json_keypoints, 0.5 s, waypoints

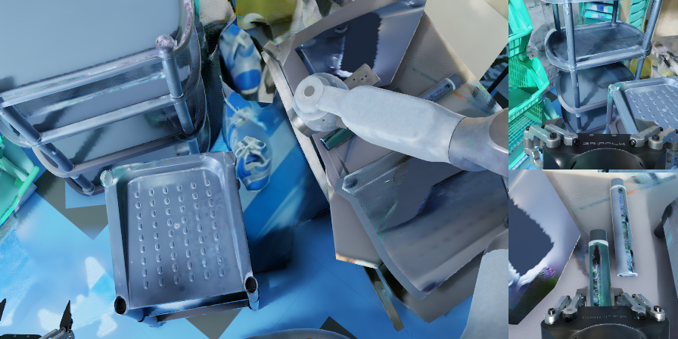R 550 -325 28, 18 -44 -88, -93 -37 0, 31. L 298 335 206, 79 -20 -58, -26 -97 -2, 103. Camera 114 14 1260, 29 -7 -95, -23 -97 0
{"right": {"points": [528.8, -272.5, 133.7, 574.1, -315.8, 28.2, 526.3, -334.9, 28.0]}, "left": {"points": [203.1, 358.7, 275.5, 282.6, 275.6, 205.0, 314.1, 394.8, 207.8]}}

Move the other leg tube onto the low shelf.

{"right": {"points": [528.0, -272.9, 129.6, 578.9, -313.8, 23.9, 519.3, -337.6, 23.9]}}
